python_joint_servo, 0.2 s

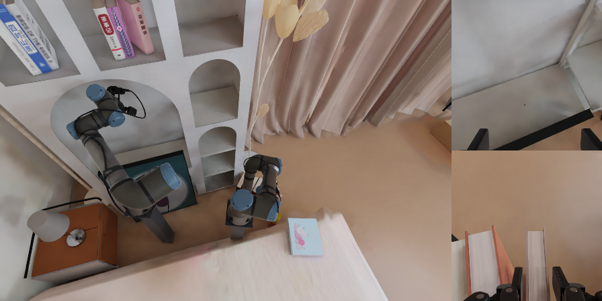R joints -99 -203 -87 42 60 53, 381 -640 262, 23 -57 -79, -93 -37 0, 32. L joints -46 -54 -111 -84 73 40, 373 375 1215, 46 1 -89, 2 -100 0, 88. Camera -476 -264 2142, 57 5 -82, 9 -100 0
right.servo_j([-1.729, -3.551, -1.522, 0.741, 1.042, 0.922])
right.gripper.move(0.032)
left.servo_j([-0.796, -0.943, -1.937, -1.474, 1.276, 0.697])
left.gripper.move(0.088)

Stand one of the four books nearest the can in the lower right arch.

right.servo_j([-1.733, -3.559, -1.504, 0.731, 1.044, 0.917])
